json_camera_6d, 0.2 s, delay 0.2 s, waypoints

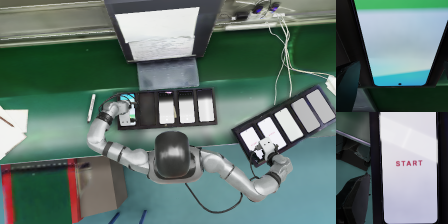R 425 166 1155, -23 -28 93, 87 -48 7, 79. L -204 -33 1234, -1 -8 100, -100 4 -1, 79. Camera 1257, 0 -15 -99
{"right": {"position": [0.425, 0.166, 1.155], "rotation": [-0.426, -0.833, -0.353, 0.875, -0.479, 0.074], "gripper": 0.079}, "left": {"position": [-0.204, -0.033, 1.234], "rotation": [0.044, 0.995, 0.084, -0.999, 0.045, -0.011], "gripper": 0.079}}

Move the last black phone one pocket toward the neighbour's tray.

{"right": {"position": [0.425, 0.166, 1.154], "rotation": [-0.428, -0.833, -0.352, 0.874, -0.480, 0.074], "gripper": 0.080}, "left": {"position": [-0.205, -0.032, 1.236], "rotation": [0.061, 0.995, 0.085, -0.998, 0.063, -0.023], "gripper": 0.080}}
